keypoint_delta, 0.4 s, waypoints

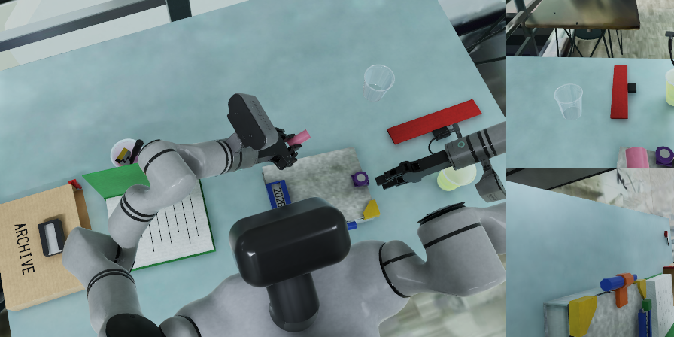R 279 1068 381, -83 53 -18, -52 -85 -8, 34. L 74 955 418, 64 65 41, 48 8 -87, 18. Camera 1194, 0 93 36, 100 0 0

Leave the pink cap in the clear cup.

R437443524472469525489471520 L503536497510471525524479493
